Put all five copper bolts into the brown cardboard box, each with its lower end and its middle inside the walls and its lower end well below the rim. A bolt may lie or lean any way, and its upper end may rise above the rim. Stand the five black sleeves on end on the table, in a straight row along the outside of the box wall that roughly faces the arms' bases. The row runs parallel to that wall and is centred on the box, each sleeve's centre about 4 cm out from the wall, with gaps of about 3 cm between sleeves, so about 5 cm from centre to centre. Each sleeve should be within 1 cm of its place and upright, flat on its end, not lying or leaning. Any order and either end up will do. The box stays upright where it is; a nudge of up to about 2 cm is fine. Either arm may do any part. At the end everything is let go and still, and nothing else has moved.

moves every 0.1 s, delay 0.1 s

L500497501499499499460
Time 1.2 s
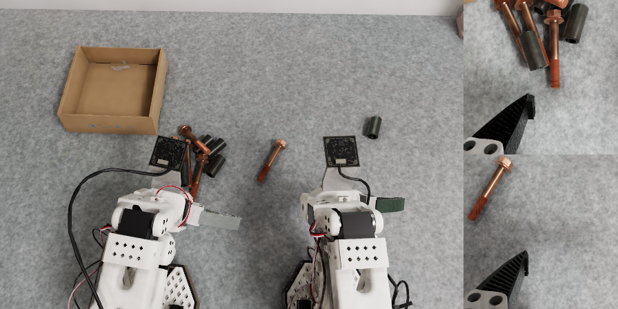C564 R530632297498588548600502501111 L480631297509588547597503477112

L500495503499498499460
L502492509497493497460
L502491513494489495460
L502492519492485495460
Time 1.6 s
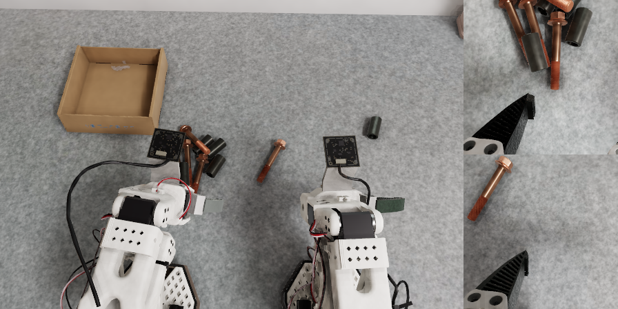C564 R530632297498588548600502501111 L480630299507591540599498486056

L503493523491482494464
L502494528490478494480
L502495533489475494492
L501497537489473495500
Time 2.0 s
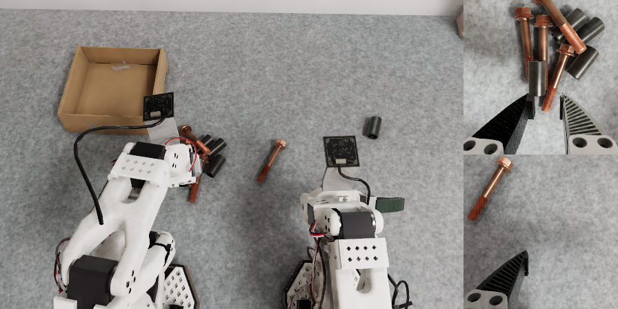C564 R530632297498588548600502501111 L482628309505596526597490521021

L501500538488471496500
L500503534489473497500
L499504531491476498500
L498506522494484499500
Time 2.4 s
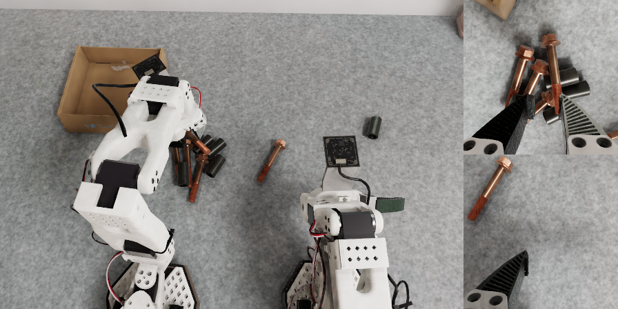C564 R530632297498588548600502501111 L482629323501600509580494560021

L498508515498492500500
L499505507499496500500
L499501503
hold
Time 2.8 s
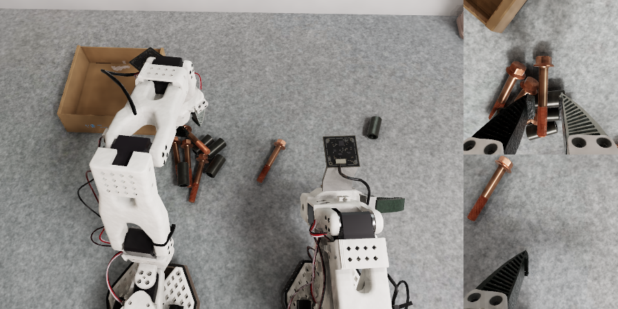C564 R530632297498588548600502501111 L481630326501600507575495566021

hold
hold
hold
hold
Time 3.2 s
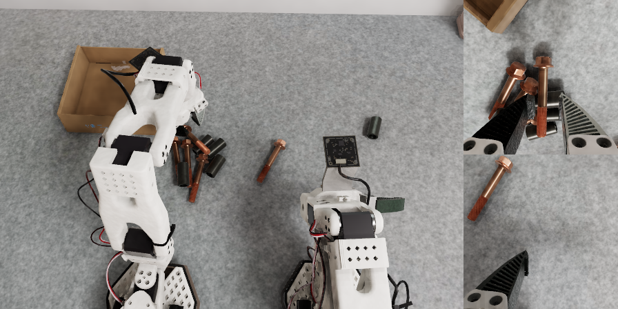C564 R530632297498588548600502501111 L481630326501600507575495566021

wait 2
L503501497499502500500
L505500495499503500500
L510502491496505501500
L513504488494507501500
L511510491495506501500
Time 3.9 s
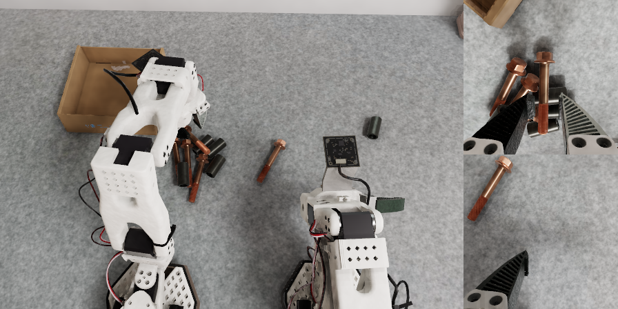C564 R530632297498588548600502501111 L484631324501600503578498562021

L506516494497503501500
L504515496
L503510498
L503505499500501500494
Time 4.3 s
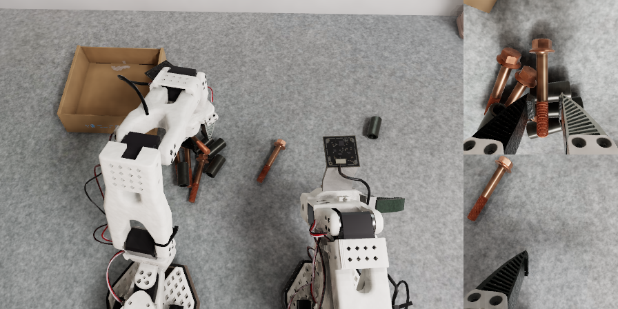C564 R530632297498588548600502501111 L485636323500600499579500561021

L504502499499502500494
L503502498499502500481
L502502498499501500483
L502501498499501500491
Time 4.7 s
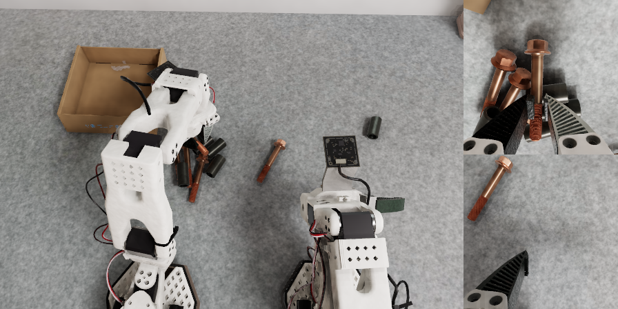C564 R530632297498588548600502501111 L485636323500600500580500561010

L502501499499501500491
L502501499499501500491
L502501499
L501501499
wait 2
L501492501
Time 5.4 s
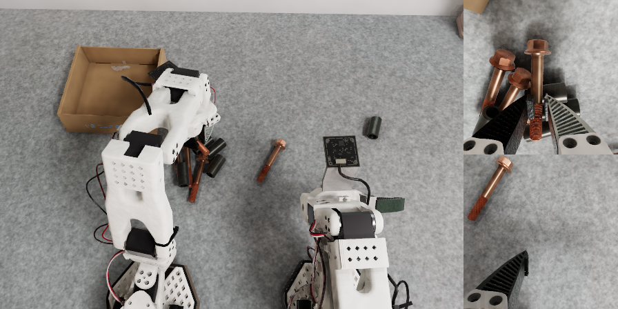C564 R530632297498588548600502501111 L486636323500600500580500560010

L500483502
L497467513505497499491
L493455526512494498491
L486453538522491496491
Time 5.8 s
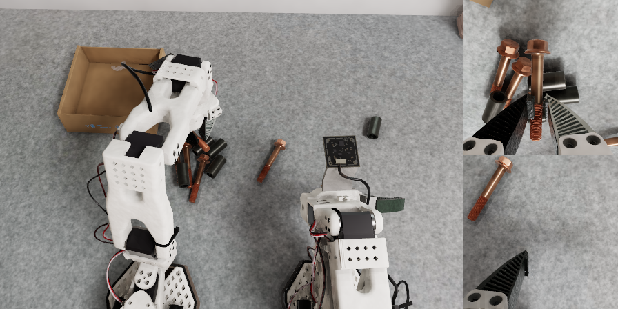C564 R530632297498588548600502501111 L486627325500600500580500560010

L477458542528487496491
L470466541533486497491
L466470540537486498491
L460480534529485500491
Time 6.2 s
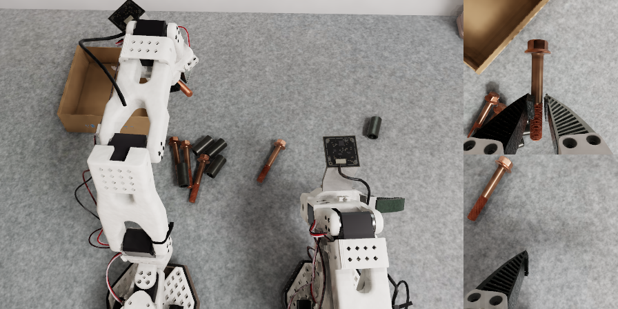C564 R530632297498588548600502501111 L476614343501590543568467566010

L456488532522484500491
L461497525509486500491
L468504517498490500491
L475519511495492499491
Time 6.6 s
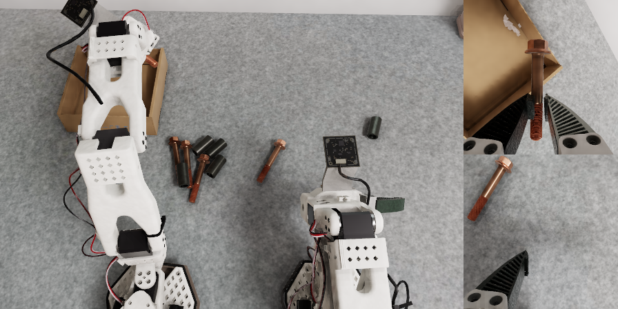C564 R530632297498588548600502501111 L462616353493585552556460573010

L478530508497493499491
L485537504498495500491
L490537503501497500491
L493528500
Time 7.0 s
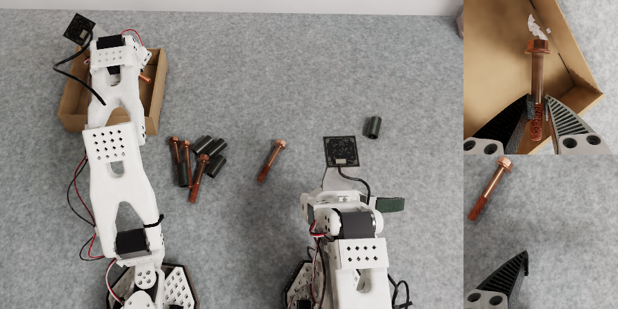C564 R530632297498588548600502501111 L458632355491588547552464577010

L493520499
L493507500502498501514
L493498500502498500512
L493497500502498500509
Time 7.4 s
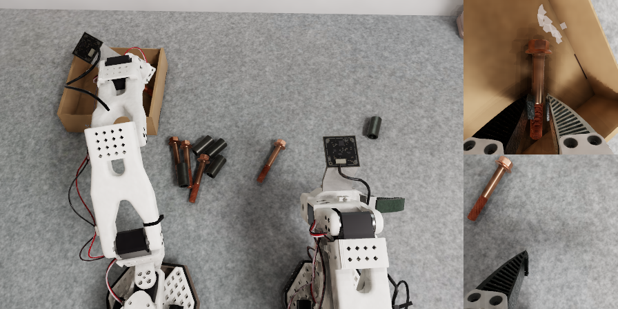C564 R530632297498588548600502501111 L457638354491588546551464578019

L494495502502498500500
L494496501
L494495501
L496496501
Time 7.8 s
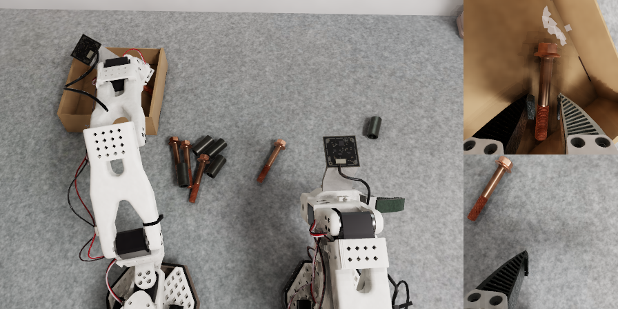C564 R530632297498588548600502501111 L456638354491588547551464578020

L498498500
L498498501
hold
hold
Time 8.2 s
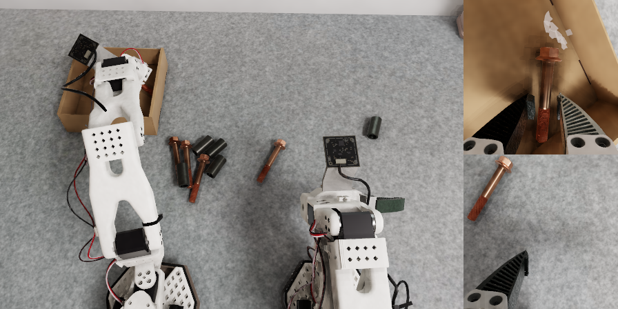C564 R530632297498588548600502501111 L455638355490587548550463578020

hold
hold
L501490498
L501479497
L506461495501503501500
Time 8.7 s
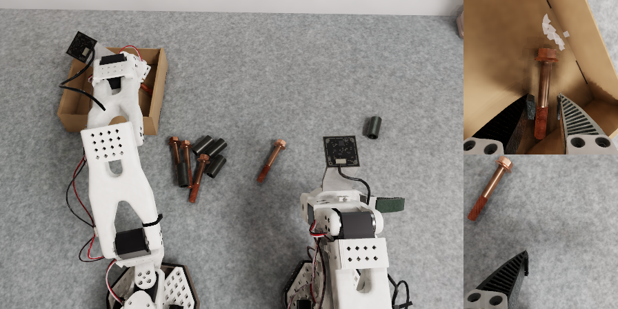C564 R530632297498588548600502501111 L455633354490587549550462578020

L512452493500506502500
L525451493500514503500
L536455492500520505500
L548464489501527506500
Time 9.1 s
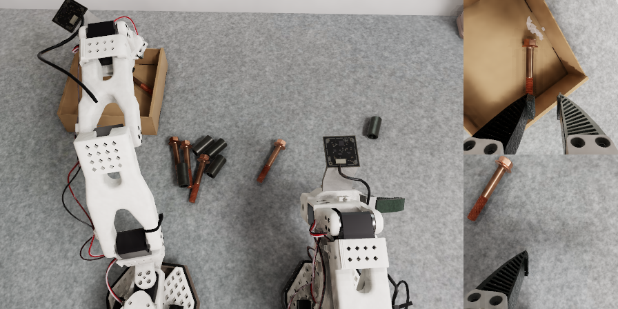C564 R530632297498588548600502501111 L463614350494588547562466571020

L552474485501531507500
L554488479500534508500
L553495475501535509500
L551502472501536508500
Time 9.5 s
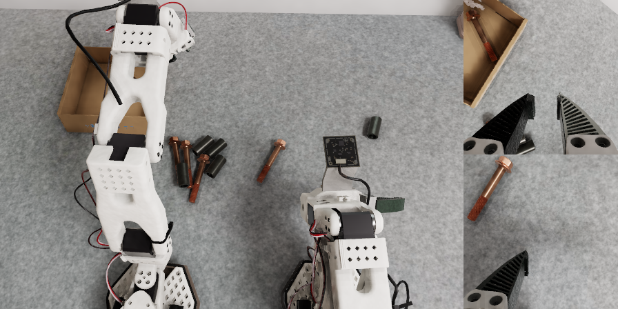C564 R530632297498588548600502501111 L482606343505587548587473540020

L549506469502536508500
L544513465502536508500
L541517463503536508500
L536526463503534507500
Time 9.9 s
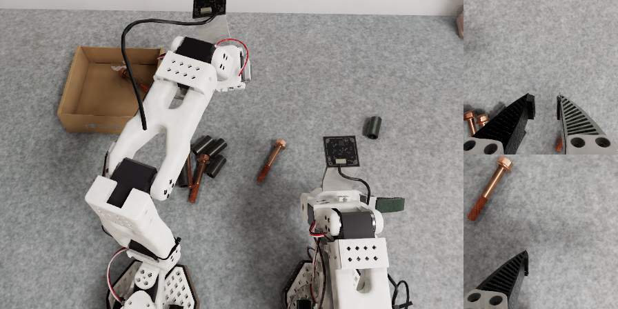C564 R530632297498588548600502501111 L502610330520587545598483490020

L532532464504531506500
L522539471502523504500
L515542479501515503500
L508533488500509502500
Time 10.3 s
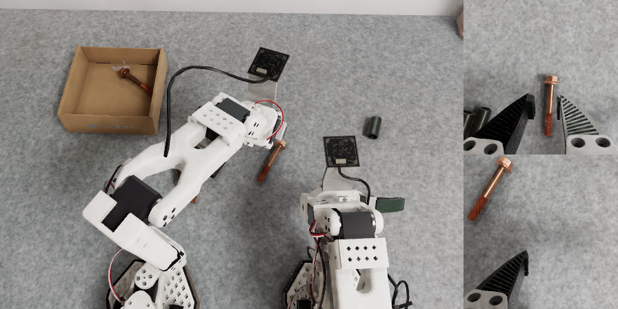C564 R530632297498588548600502501111 L514625318531586540587490453020

L504526493499505502500
L502512498
L501505496
L502501497
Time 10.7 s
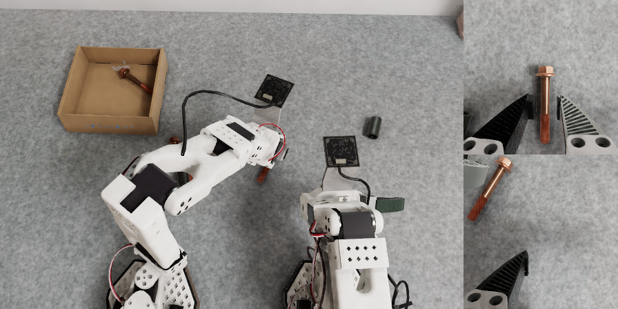C564 R530632297498588548600502501111 L515631316531587539587491451020

L502501498
L502501498
L502501498
hold
hold
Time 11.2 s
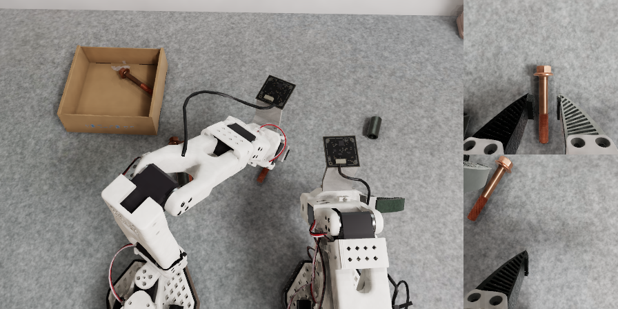C564 R530632297498588548600502501111 L515631316532587539586491449020

hold
hold
L500504500
L501508500
L502515501
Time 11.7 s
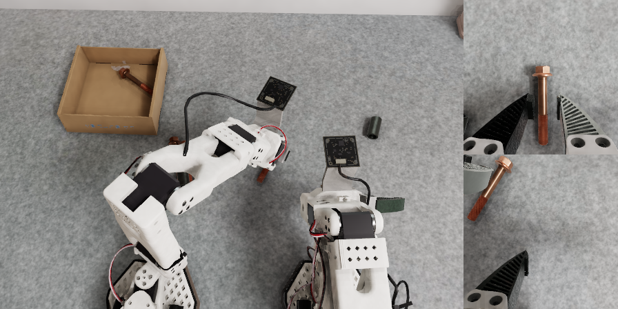C564 R530632297498588548600502501111 L516633316532587539586491449020

L504520502499501501500
L504516502
L504510504
L503504503501501499495
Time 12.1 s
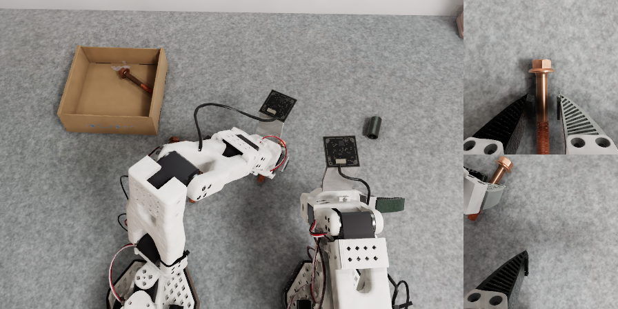C564 R530632297498588548600502501111 L516640316530588536585492448020

L503500500501501499495
L502500499500501500481
L502499500500500500484
L500500500500500500491
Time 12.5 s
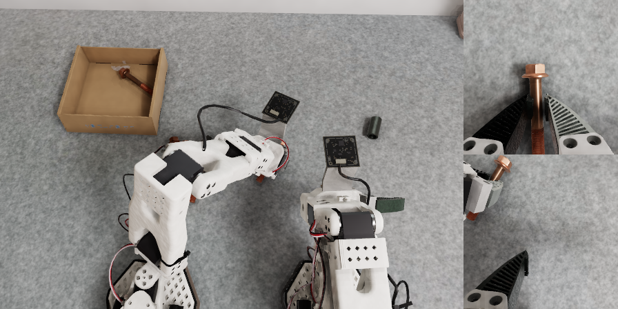C564 R530632297498588548600502501111 L517640316531588537584492447010

L500500501500500500491
L500500500500499500491
hold
L498491501
L497481501
L488469515503496501491
L478463529505493502491
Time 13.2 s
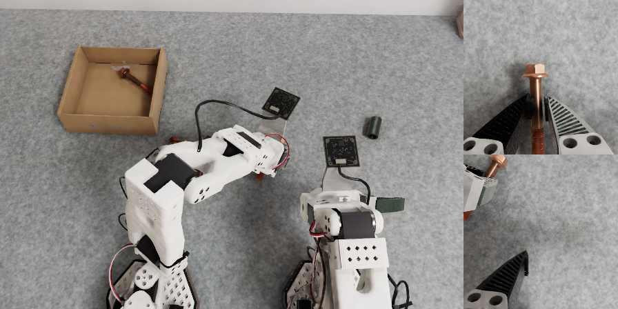C564 R530632297498588548600502501111 L515635316529589535584494447010

L468465541507489502491
L464470543507489503491
L457477541507488504491
L453482539506489505491
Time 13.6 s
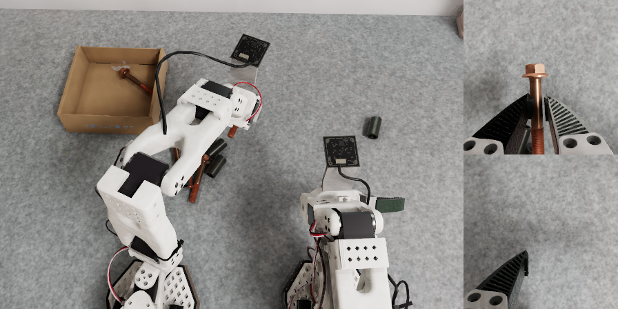C564 R530632297498588548600502501111 L503624331520587545591501458010

L447488533504489506491
L445488530505490507491
L442492525505491508491
L441495521505491508491
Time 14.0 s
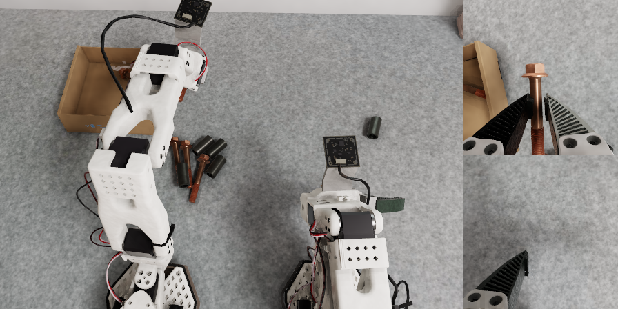C564 R530632297498588548600502501111 L478620346502585553595514472010

L440499515503492508491
L439502511502493509491
L440510506502491507491
L443518503502489505491
